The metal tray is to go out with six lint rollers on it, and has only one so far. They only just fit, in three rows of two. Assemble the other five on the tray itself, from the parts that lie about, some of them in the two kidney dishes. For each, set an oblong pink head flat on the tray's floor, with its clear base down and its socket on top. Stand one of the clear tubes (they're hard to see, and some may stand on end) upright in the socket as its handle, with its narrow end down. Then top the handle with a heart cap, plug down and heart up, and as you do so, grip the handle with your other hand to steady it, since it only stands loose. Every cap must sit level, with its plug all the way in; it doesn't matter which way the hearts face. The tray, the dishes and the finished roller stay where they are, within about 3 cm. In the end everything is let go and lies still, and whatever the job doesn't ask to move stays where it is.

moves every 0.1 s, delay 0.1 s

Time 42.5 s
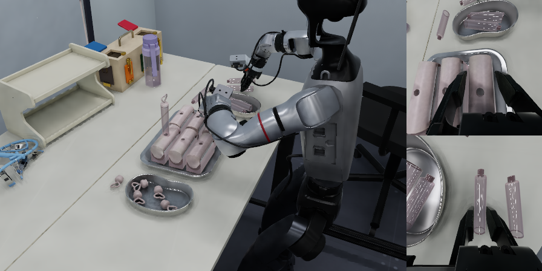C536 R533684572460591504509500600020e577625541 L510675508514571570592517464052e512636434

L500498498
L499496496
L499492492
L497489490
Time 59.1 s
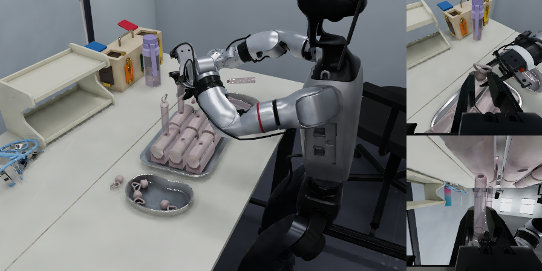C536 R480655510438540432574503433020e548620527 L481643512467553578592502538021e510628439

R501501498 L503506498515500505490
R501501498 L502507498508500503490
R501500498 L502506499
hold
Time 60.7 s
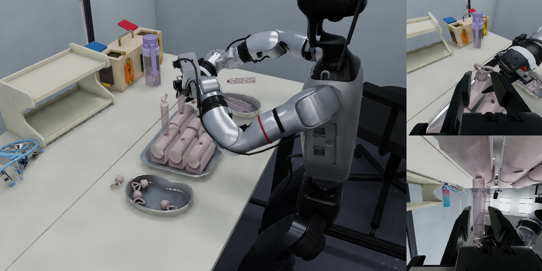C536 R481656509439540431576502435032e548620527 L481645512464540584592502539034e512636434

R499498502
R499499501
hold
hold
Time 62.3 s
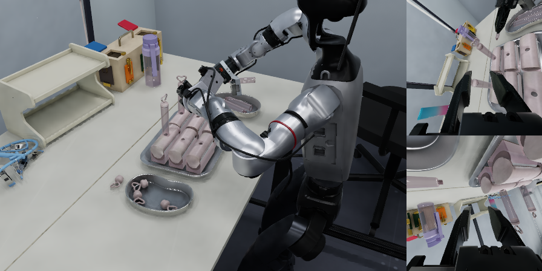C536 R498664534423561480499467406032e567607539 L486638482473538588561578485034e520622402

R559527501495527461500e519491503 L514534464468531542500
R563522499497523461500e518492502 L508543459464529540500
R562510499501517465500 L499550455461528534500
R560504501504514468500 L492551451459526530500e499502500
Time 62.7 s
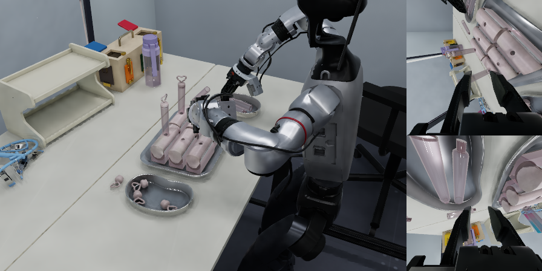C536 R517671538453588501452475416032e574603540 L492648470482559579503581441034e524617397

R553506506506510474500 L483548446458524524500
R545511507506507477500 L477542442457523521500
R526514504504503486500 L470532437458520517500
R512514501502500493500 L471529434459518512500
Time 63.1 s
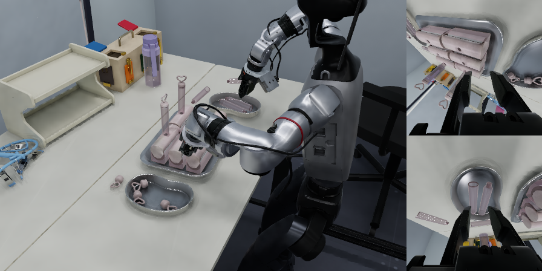C536 R533672541480597512436496423032e577601539 L487663454481584550459539418034e522618399

R504511499501499497500 L473520436464514508500
R502505500 L476515439467511506500
R502503499 L481512447473507504500
R503503499 L484511456478506504500
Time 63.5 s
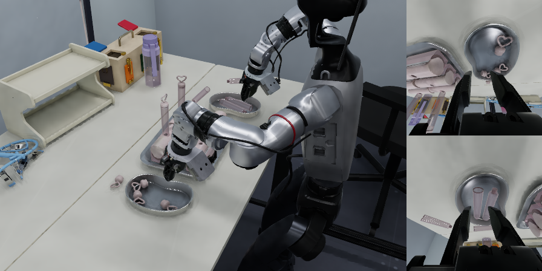C536 R534675541484598513435499424032e576602540 L478670435477596517440500420034e518618403

R502503499 L490513471487503502500
R503503498 L494514483493501502500
R502502498 L496509492
R501501498 L498505495e500495500
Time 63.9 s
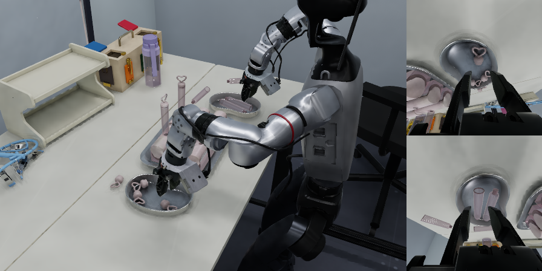C536 R535675541484598513436500424032e576602540 L475674427475597504436486425034e518618404

L498501496e500494500
L500502496
L500502495
L499501495
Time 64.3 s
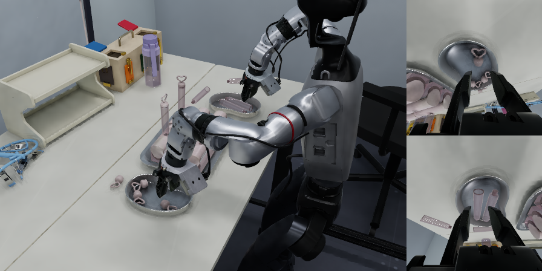C536 R535675541484598513436500423032e576602540 L475675426474597504435486425034e518617404

L499500497
hold
hold
hold
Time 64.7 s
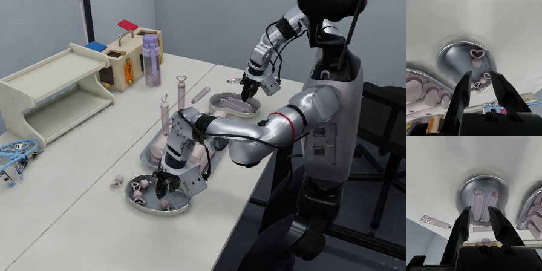C536 R535675541484598513436500423032e576602540 L474675426474597503436486424034e518617404

hold
R499507502500499500493 L501507500
R498512503500499500493 L501512500
R497512505 L502514501
R496509505 L500512503
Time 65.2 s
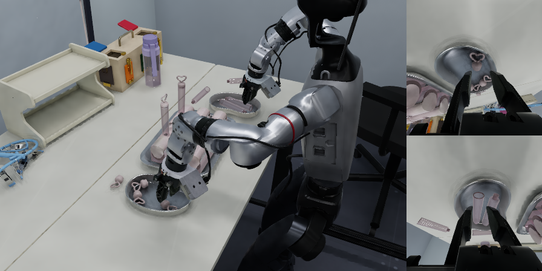C536 R535678540485598512437500422026e574603540 L475677425474597503437486424034e518618404

R497508504 L500510502
R497508504 L500510501
R497507505 L500509500e498498502
R497506504 L499508500e498497503
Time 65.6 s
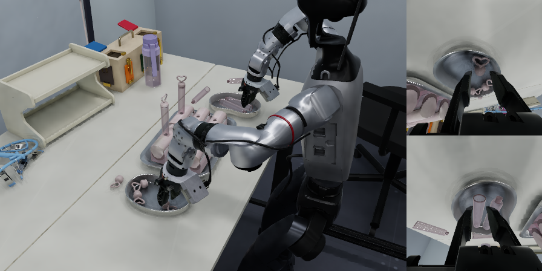C536 R534682541485598512437500422026e572605540 L475681426474597504437486424034e518620404

R498505504 L501508501
R498505504 L501508500
R499503503 L500504501
R499501503 L501503501
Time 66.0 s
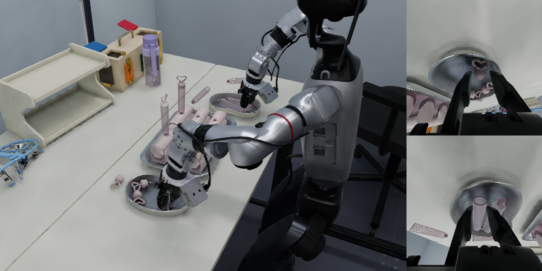C536 R534684541485598512437500422026e571606540 L475683426474596503437485424034e517619405

R499500503 L501502501
R500500502 L501502501
R500500502 L501502501
R500500502 L501501501
hold
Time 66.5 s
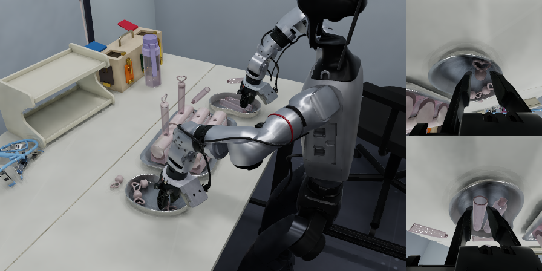C536 R534684542485598513437500422026e571606540 L475683426474597504437486424034e517619405

hold
hold
R500500501500500501483 L501501500500500499476
R500500500500500501483 L500501500500500499476
R500500500500500500490 L500500500500500500486
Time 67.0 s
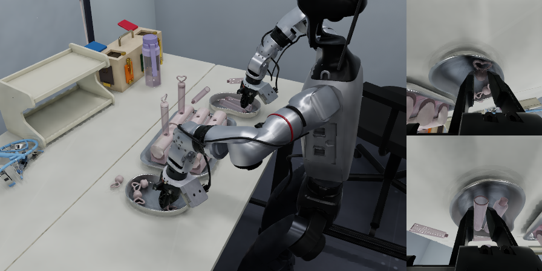C536 R534684542484598513437500422020e571606540 L475683426474597504437486424022e517619405

R500500499500500500490 L500500499499501500490
R500500500500500500490 L500500500500501500490
L499500499499500500490
hold
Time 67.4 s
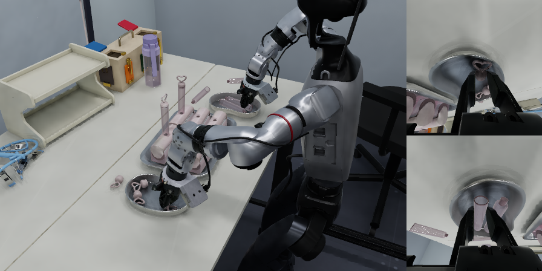C536 R534684542484598513437500422020e571606540 L475683426475597504436486424020e517619405

hold
hold
hold
R500497500 L500497501
R500494499 L500495500
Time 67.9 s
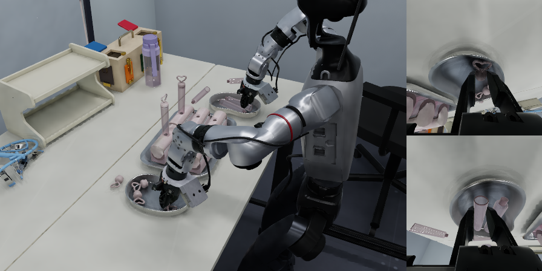C536 R534684542484598513437500422020e571606540 L475683426475597503436486424020e517619405

R500486497 L501488501
R499479496 L500482501502499500490
R493468486494502501490 L509477514510494496490
R487461477490504502490 L517476528518489491490
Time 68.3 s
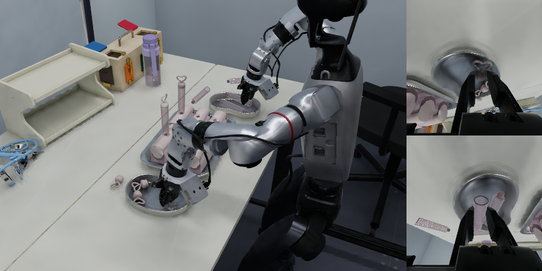C536 R533678542483598513436499423020e573603540 L475680425476597503437486423020e517618405

R478455464484507503490 L524479536523483487490
R473453456480509503490 L525482538525479485490
R468453449476512503490 L524484536525475483490
R467455447474514503490 L521485533523473481490
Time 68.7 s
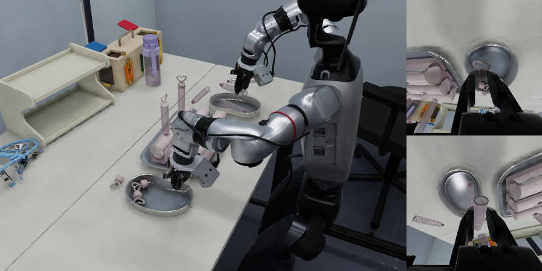C536 R526663531480598498430485430020e574598538 L483674435488597521454513412020e519616403

R467458443471517502490e484498495 L519484531523469479490
R466460441469520501490e482500495 L519486527521467477490
R464464438465525500490 L519486525521463473490
R465468437463528499490 L519486525522462470490
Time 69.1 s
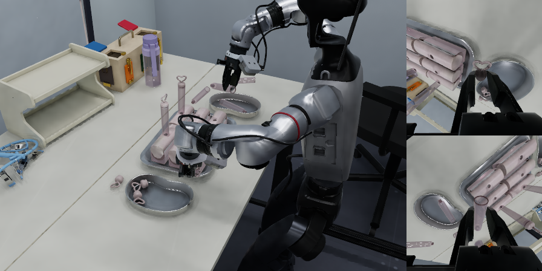C536 R515651512477593471418465454020e568597536 L490671444499591541495541409020e521616401

R466477439459532495490 L517485523522459466490
R467482440457533493490 L516484521521459464490
R462487445454533489490 L513483520520461461490
R457488451452532486490e471531491 L511482517519463459490
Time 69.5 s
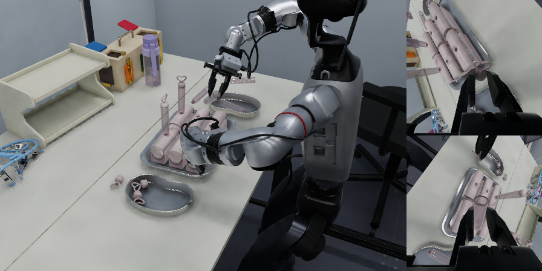C536 R504646490467574441407463505020e559600533 L497667451508578563553550431020e524614397

R452490465453528483490e470538487 L507480515519468458490
R450488475455524482490 L504478512518471458490
R458491485468516488490 L499479510516477463490
R467497494479511493490 L497480507514482467490
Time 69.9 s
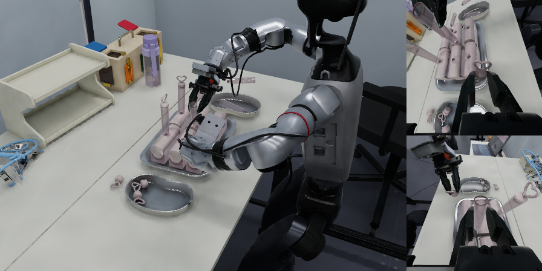C536 R490648477458547422412499547020e549612528 L500661456514558581591524466020e526614396

R480498499490505499490 L496485504511488476490
R488498497494502501490 L496489502508491483490
R493494499497501502490 L497493500504494491490
R496492498 L498496500502496496490
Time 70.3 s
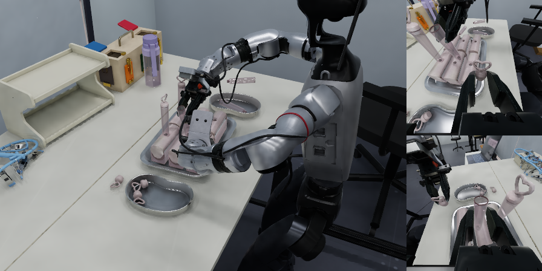C536 R484650476455540420415509552020e545618524 L500656458517544588598502480020e525615396

R497492498 L499498500
R498492497 L498498499
R498492497 L498498499
R498492497 L498498499
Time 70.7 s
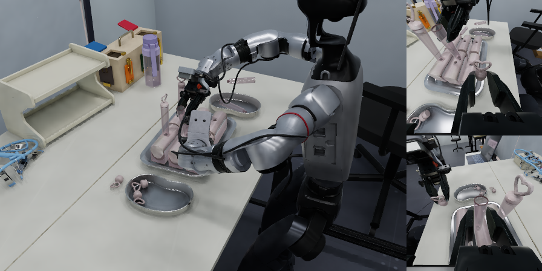C536 R483650476455539420415509552020e545618524 L499656457516543589598500482020e525615396

R498493498 L499498500
R499495499
R499496499
R499498499
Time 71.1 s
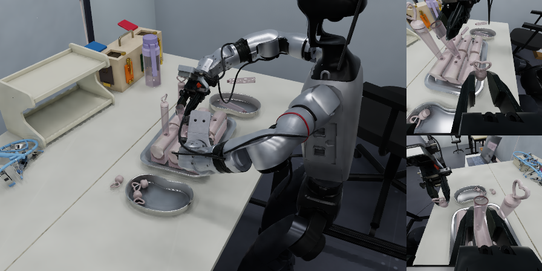C536 R483649476455538419415509552020e545618523 L499656457515543589599499483020e526615396

hold
hold
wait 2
R498500499
R496500497500500499490
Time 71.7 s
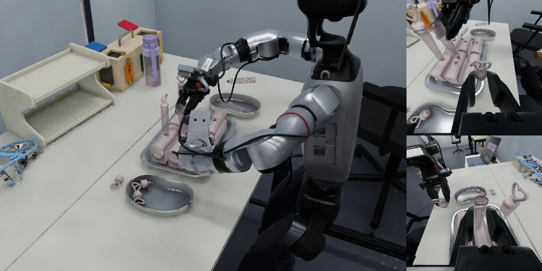C536 R483648475454538419415509552020e545618523 L499656457515542589599499483020e526615396

R495501496
R495503497
R496505500
R497505499
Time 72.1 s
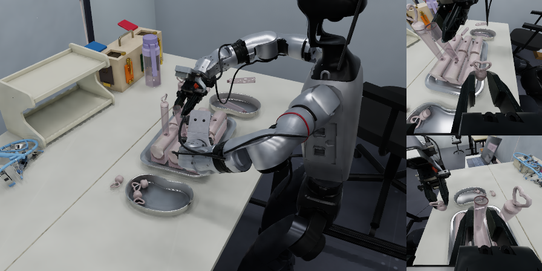C536 R481649474455537419415509552020e543618521 L499656457515542589599499483020e526615396

R498506501
R500507501
R501507501
R501507501
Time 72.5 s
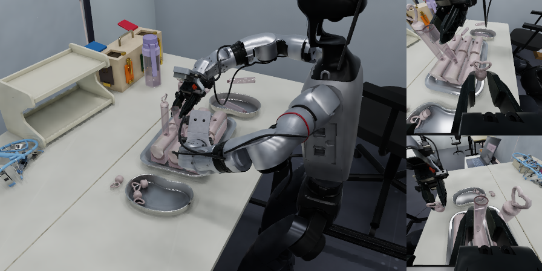C536 R480649473454537419415510552020e543619520 L499656457515542589599499483020e526615396

R501508501
R501508501
R501507501
R501506501500500500490
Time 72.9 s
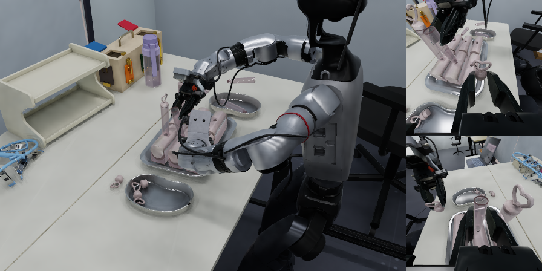C536 R480650473454536419415510552020e543619520 L499656457515542589599499483020e526615396

R502506502499500502490 L494495505500500498490
R503505502498500504490 L488490511500500497490
R506505504497500506490 L479475523500500494490
R508505505495500508490 L472465531499499491490
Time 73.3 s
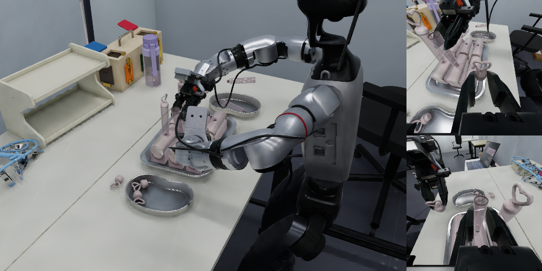C536 R480650474453532418415508552020e543621521 L497653460517542589598497483020e524615398

R509505504495499509490 L474458534499499489490
R509506504495499510490 L478458531500499488490
R507506503497499506490 L483476526500499490490
R505507502 L485492524500500492490
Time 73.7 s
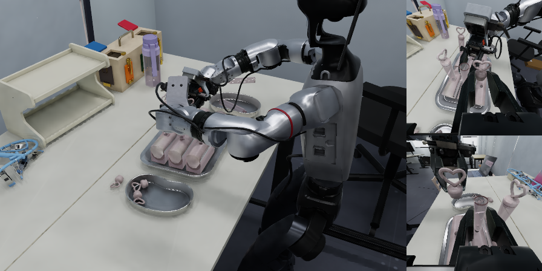C536 R482649475450520416414501552020e546625523 L489640473522540589597487482020e516615406

R503507500 L489503514500499496490
R503507500 L493506508
R502507500 L496504502
R502507501 L499502502
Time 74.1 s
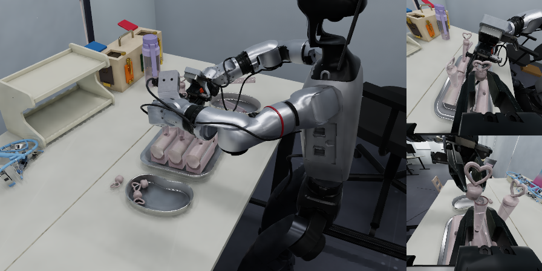C536 R482649475449518416414500551020e547626524 L485640477523538589597481483020e513616412

R502506501
R502506500
R502506500
R501506501
R501505501
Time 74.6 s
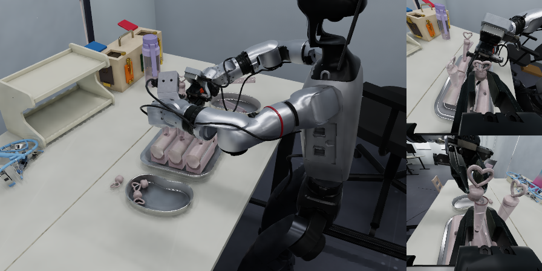C536 R482649475449517416414500551020e547626524 L485640477523538589597481483020e512617412

R501504500
R501504500
R501504500
R501504500
R501504500
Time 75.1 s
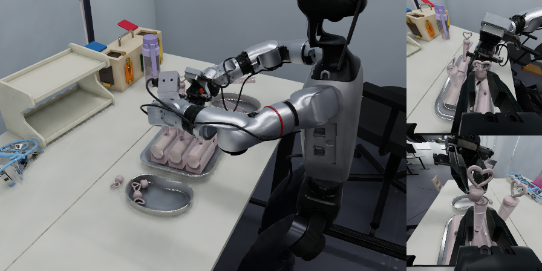C536 R483649475449517415414500551020e547626524 L485640478523539589597482483020e512616413

R501504500
R501504500
R501504500
R501503500
R501504500
R501504500 L500498500
R501503500 L500495500
R501504500 L500490498
R501504500 L501486494500500501490
R501504501 L502495488502501502490
R501504500 L504506484503501503490
